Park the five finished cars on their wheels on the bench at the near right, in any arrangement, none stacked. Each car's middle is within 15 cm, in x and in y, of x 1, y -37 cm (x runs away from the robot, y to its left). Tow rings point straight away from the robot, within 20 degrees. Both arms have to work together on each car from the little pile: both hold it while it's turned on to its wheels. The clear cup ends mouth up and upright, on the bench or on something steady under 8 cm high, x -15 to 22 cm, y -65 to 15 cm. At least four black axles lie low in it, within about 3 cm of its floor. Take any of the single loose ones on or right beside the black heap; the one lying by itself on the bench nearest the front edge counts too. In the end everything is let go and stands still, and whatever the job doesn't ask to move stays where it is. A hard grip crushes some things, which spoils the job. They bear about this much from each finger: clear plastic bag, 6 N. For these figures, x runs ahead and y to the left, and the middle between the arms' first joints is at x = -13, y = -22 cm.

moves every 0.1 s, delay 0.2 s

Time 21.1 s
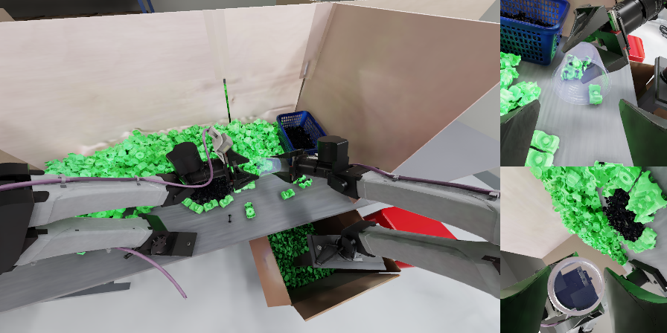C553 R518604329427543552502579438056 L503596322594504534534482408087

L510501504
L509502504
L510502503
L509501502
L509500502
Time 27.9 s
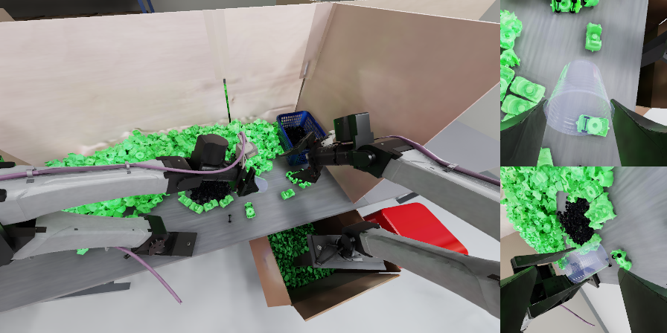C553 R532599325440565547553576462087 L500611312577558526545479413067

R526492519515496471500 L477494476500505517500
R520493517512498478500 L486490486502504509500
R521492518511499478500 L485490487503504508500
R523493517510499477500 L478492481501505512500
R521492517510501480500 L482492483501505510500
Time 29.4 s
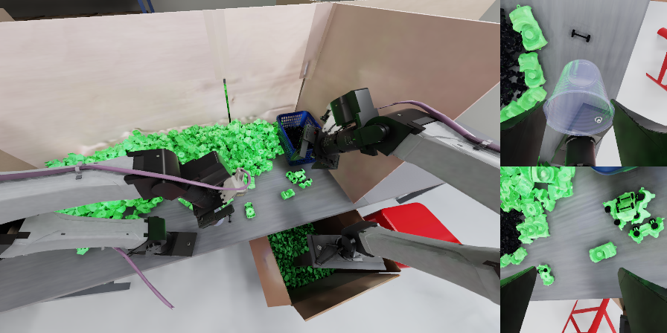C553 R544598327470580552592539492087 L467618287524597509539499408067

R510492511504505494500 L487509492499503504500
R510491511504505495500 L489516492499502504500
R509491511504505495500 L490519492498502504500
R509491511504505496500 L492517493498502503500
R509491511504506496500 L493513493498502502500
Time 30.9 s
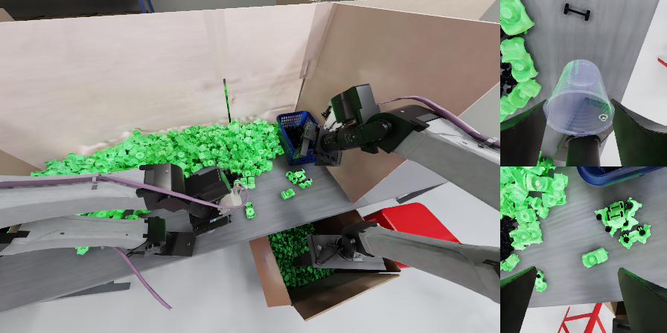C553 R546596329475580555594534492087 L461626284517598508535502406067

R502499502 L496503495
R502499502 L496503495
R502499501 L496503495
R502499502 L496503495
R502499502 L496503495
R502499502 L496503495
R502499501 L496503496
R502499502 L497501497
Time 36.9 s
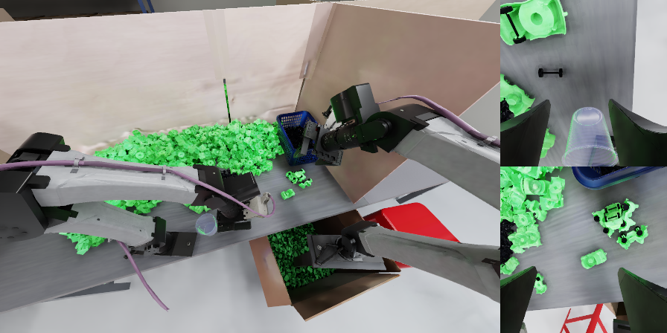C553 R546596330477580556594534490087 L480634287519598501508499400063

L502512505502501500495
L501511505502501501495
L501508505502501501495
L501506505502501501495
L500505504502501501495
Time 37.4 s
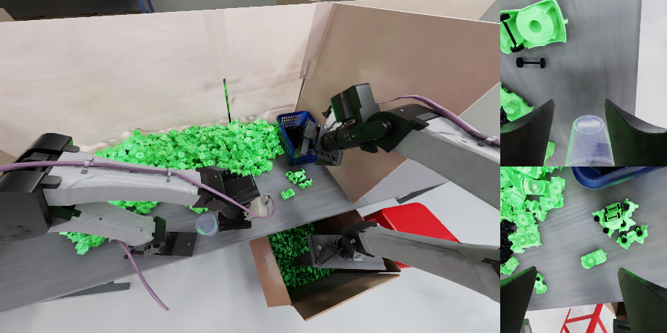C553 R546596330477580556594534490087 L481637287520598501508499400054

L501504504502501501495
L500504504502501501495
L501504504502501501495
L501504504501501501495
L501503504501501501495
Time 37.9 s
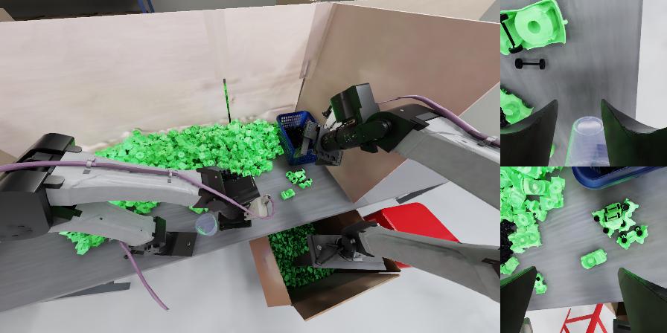C553 R546596330477580556594534490087 L481638287520598501508499400046

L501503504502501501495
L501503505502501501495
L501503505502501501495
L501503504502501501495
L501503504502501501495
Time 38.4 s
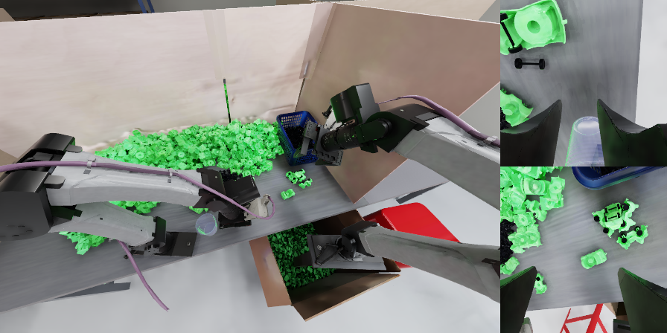C553 R546596330477580556594534490087 L481638287520598501508499400038

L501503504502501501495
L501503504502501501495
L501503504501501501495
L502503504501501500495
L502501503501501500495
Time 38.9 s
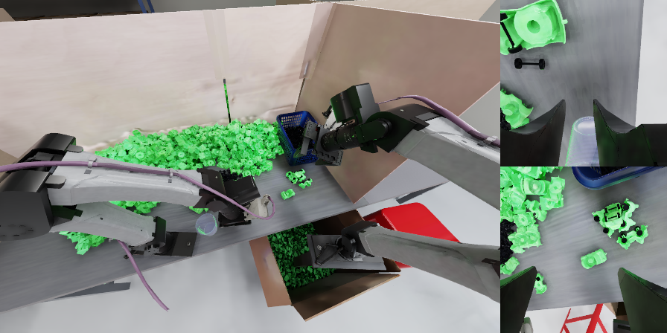C553 R546596330477580556594534490087 L480638287520598501508499400028

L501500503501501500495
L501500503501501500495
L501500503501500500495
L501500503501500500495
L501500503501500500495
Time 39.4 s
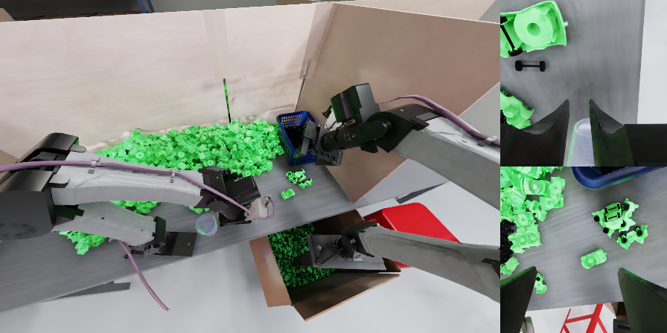C553 R546596330477580556594534490087 L481638287520598501507500400021

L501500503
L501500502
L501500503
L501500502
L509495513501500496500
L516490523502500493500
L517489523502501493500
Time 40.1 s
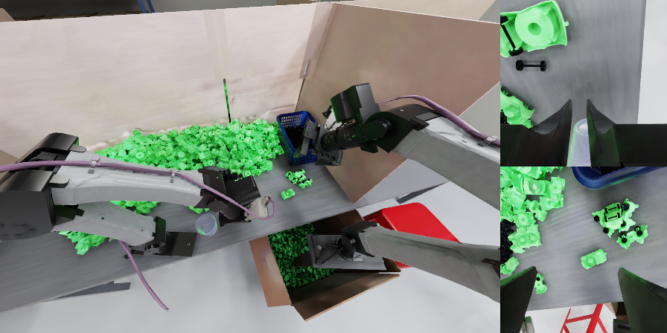C553 R546596330477580556594534490087 L481638287520598501507500400015

L521485524502502491500
L523485522501503490500
L522485521500502490500
L517493516499502492500
L512499512499501494500
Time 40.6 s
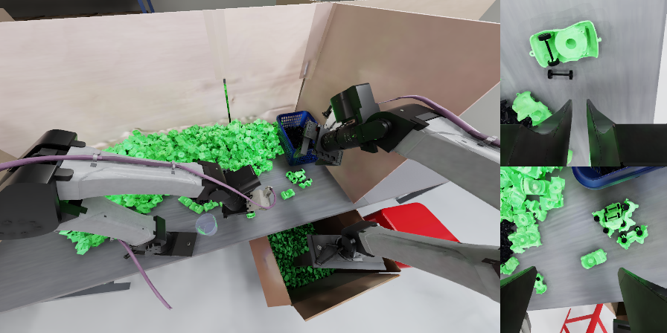C553 R546596330477580556594534490087 L485636295526596504507503400015

L508502509498501495500
L505502507498500496500
L504503502498501498500
L502505497
L502507494
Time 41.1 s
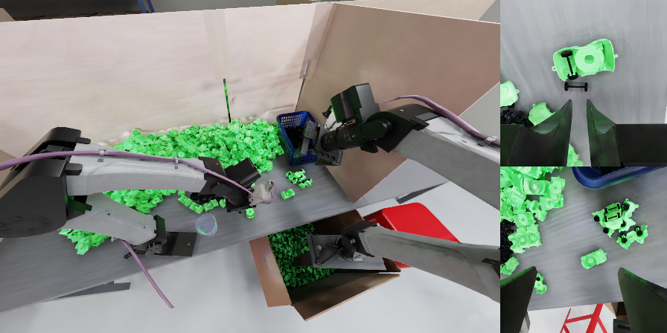C553 R546596330477580556594534490087 L488636299532595505506503400015

L502507493498502499500
L501505494
L500503494
L501502496
L501502496
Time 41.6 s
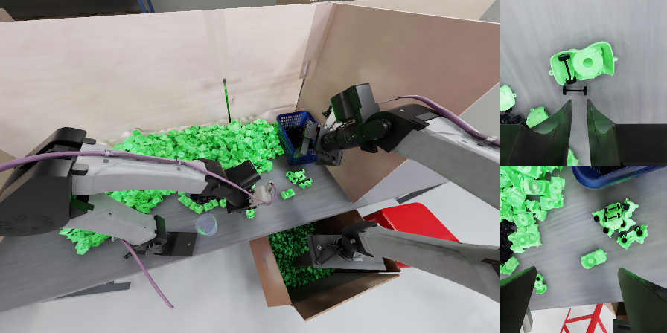C553 R546596330477580556594534490087 L488638299532595504506503400015

L502502496
L502502496
L501502496
L501502496
L501502496
L501501496
L501501496
L501501497
L501501497
L501501497
L501501497
L501501497
L501501497
L500501498
hold
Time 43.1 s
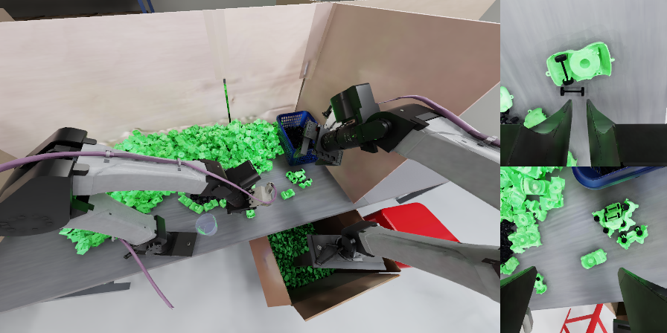C553 R546596330477580556594534490087 L488638298533594503505502400015

hold
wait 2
L500503500
L500507500
L499509499
L498510499
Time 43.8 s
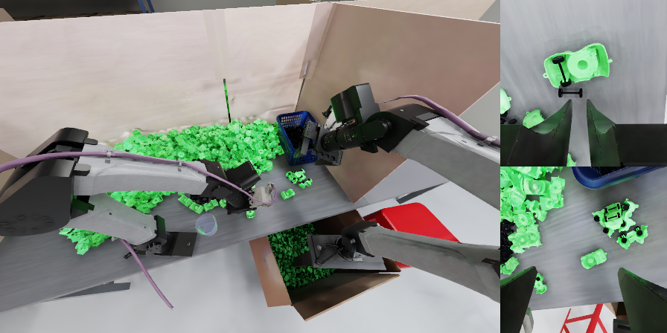C553 R546596330477580556594534490087 L489639297533594503505501400015

L499507499
L499507499
L499507499
L499506498
L498504498
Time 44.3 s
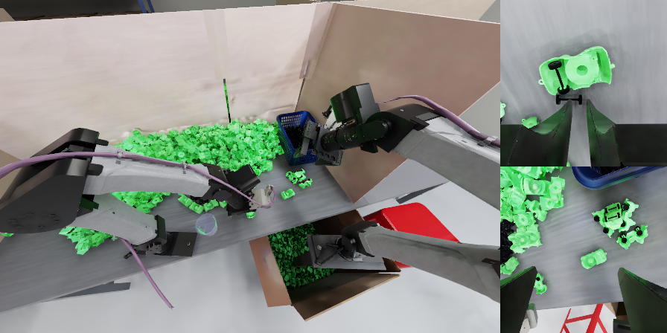C553 R546596330477580556594534490087 L488642297533594503505501400015

L497504498
L497504498499499501495
L497504498499500501495
L496504498499500502493
L495504497499500502495
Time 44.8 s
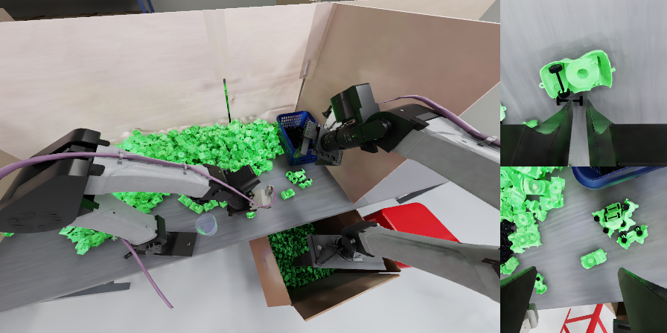C553 R546596330477580556594534490087 L489642298535594503504502400012

L495504498499499502495
L495504499500499502495
L494505500
L494505500
L494504500
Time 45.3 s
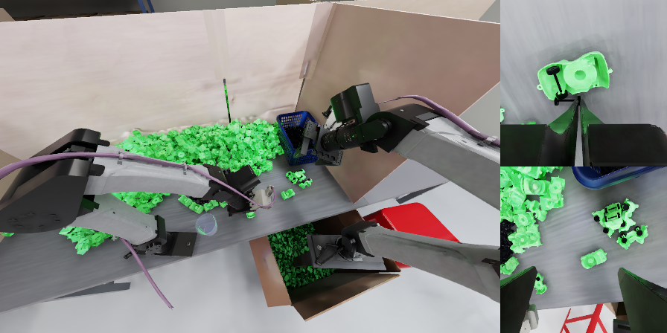C553 R546596330477580556594534490087 L490642297535594502504501400002

L494505500500499503505
L494504500
L494505500
L494505500
L494505500
L494504500
L494504500
L494504500
L494504500
L494505500
L494504500
L495504500
L502489503501499499500
L509474505503499496500
L510460505503497495500
L515447506505495493500
L513437505506487490500
L504436501506479490500
L494444499504473492500
L491452499504470492500
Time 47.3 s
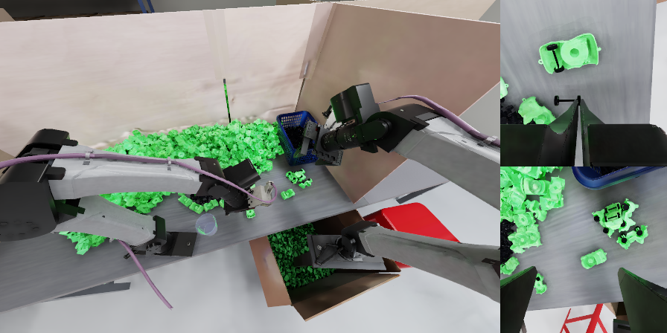C553 R546596330477580556594533490087 L486629294532595504512500401002

L487462498504468493500
L484467496504468494500
L482473496504467494500
L480479497503467494500
L480485497503466494500
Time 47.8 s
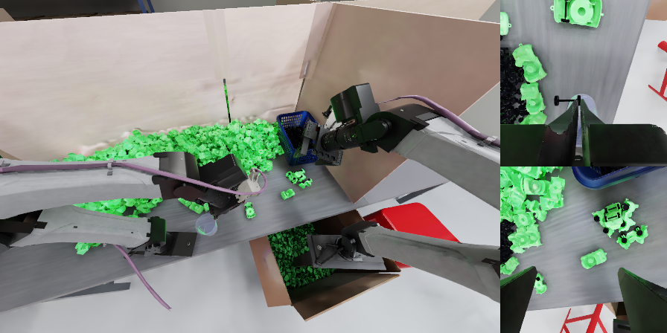C553 R546596330477580556594533490087 L477618290530594516544501410002

L478491496503467495500
L479497496503469496500
L479500497503471496500
L486499501503478496500
L489500502503482497500
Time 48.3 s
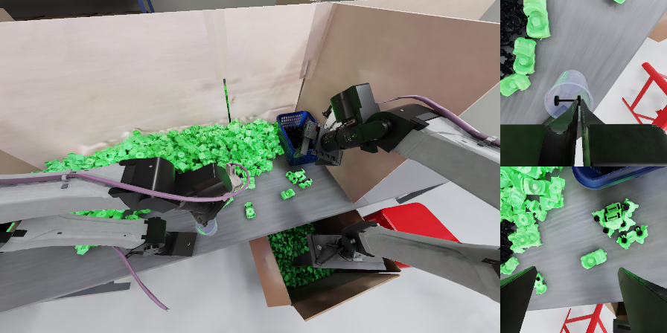C553 R546596330477580556594533490087 L469617286524594525570500429002

L490501501503485497500
L488503500503487498500
L492500502504490497500
L496500504504493498500
L498501505503495498500
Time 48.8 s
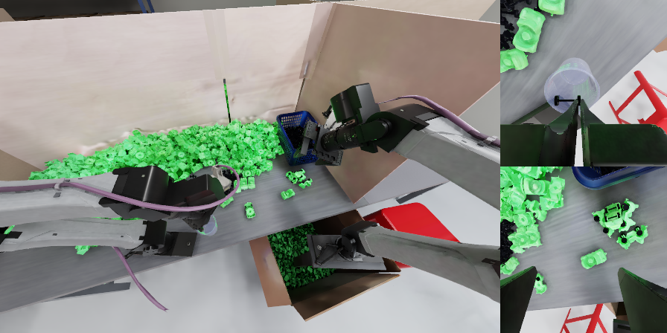C553 R546596330477580556594533490087 L463620284519594528582500443002

L498503505503497498500
L500503505503497498500
L501503506503498498500
L501501506503498497500
L501499506503498498500
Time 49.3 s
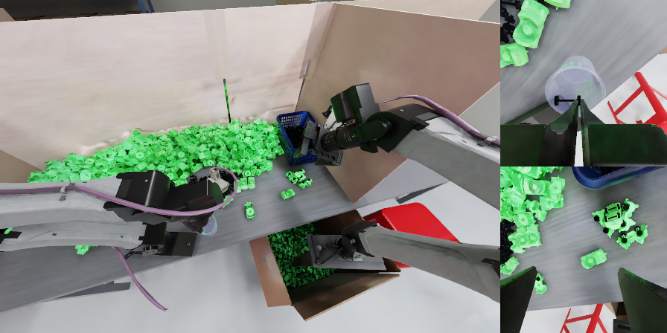C553 R546596330477580556594533490087 L462623284517594529584501446002

L501496505503498498500
L502495506503498497500
L502495506504498497500
L502495506504498497500
L502495506503498497500
L502495506503498497500
L503495506503498497500
L503495506503498497500
L503495506503498497500
L502495505503498497500
L502495505503499497500
L502495506503498497500
L502495506503498497500
L503494505503498497500
L503495505503499497500
L503494506503498497500
L502494506503498497500
L502495506503498497500
L503495505503498497500
L503495505503499497500
L502495506503498497500
L502495506503498497500
L502495506503498497500
L502495505503499497500
L502500505503499497490
L501506505503498497498
L501511505503498497498
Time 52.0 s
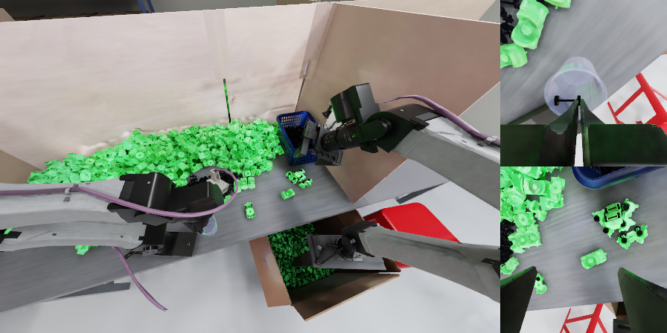C553 R546596330477580556594533490087 L461625284517594529584502446002

L501513505503498498498
L501514505503498498498
L501514506503498498498
L500514505503498498498
L501513505503498499498
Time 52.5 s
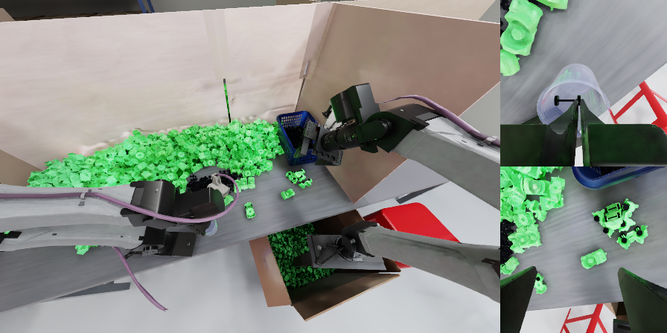C553 R546596330477580556594533490087 L461631284518594529584501446002

L501506505503498499498
L501501506503498499498
L503497506503498498514
L503496506503498498513
L503496506503498498510
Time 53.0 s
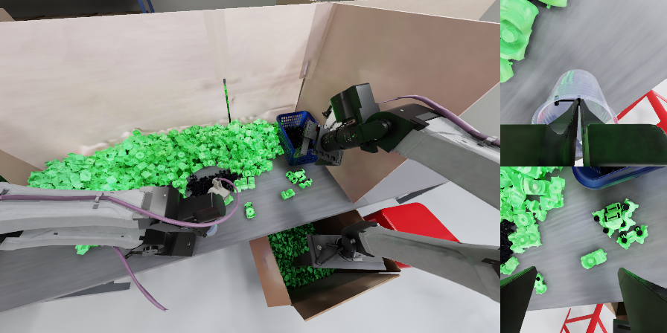C553 R546596330477580556594533490087 L461636284517594529584501446004

L503496506503498498500
L503496506503498498500
L503496506503498498500
L503496506503498498500
L503496505503499498500
L509480508505498494500
